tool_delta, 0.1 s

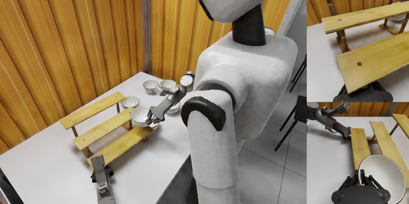R -26 566 568, -73 50 -47, -62 -17 77, 6. L -233 703 424, -36 37 86, 92 0 39, 15. Camera 734, 0 62 78, 100 0 0

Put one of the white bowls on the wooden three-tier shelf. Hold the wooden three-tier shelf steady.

R514495519503502498494 L500500500500500500486
